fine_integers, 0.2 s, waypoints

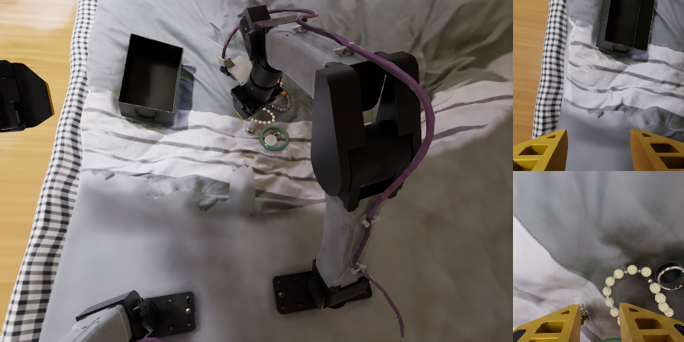R 421 -83 33, 9 16 -98, 55 -83 -9, 21. L 278 217 317, 49 -1 -87, -1 -100 1, 39. Camera 72 -4 591, 32 -12 -94, -15 -99 8
42129,-8349,3270,-28808,-8464,-2068,2103,27806,21740,31706,30260,-151,7981,3889

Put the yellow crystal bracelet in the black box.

41792,-8880,1687,-29178,-8578,-1794,1994,27807,21734,31701,30259,-155,7979,3774
